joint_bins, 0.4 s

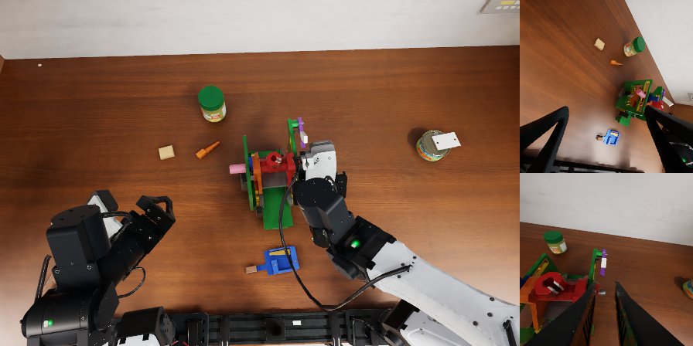R joints 43 74 35 9 37 13, 331 -78 173, 91 4 -40, 8 -99 9, 25. L joints 6 38 44 -56 13 -43, 208 233 198, 65 -15 -74, 50 -66 57, 96. Camera 67 31 785, 36 0 -93, -2 -100 -1

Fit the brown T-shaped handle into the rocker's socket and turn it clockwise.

129 128 129 128 129 129 68 180 115 112 121 124 164 255
